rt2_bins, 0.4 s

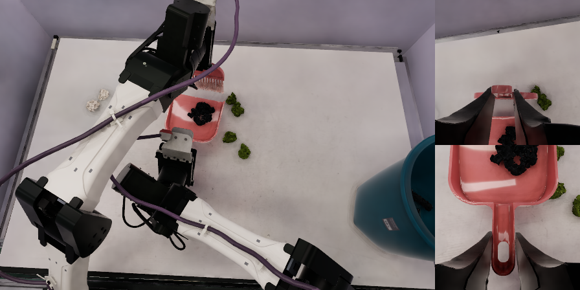R 356 91 96, 88 -14 -45, -16 -99 -2, 25. L 570 56 234, 85 -15 -51, -17 -99 0, 21. Camera 147 2 763, 34 1 -94, 4 -100 1

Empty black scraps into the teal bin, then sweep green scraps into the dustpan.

0 128 128 128 128 128 128 255 128 128 128 128 128 128 255
